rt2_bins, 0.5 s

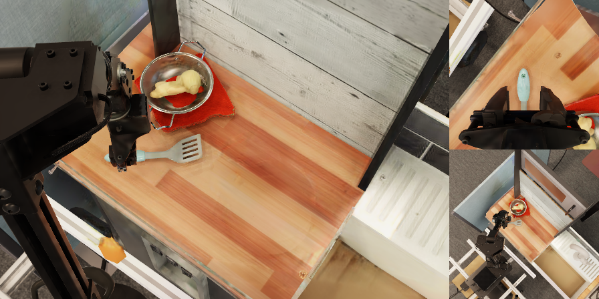R 187 154 37, 0 0 -100, 75 66 0, 39. Camera 0 -132 660, 36 26 -89, 59 -81 0

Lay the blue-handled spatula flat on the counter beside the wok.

0 129 129 109 129 127 128 63
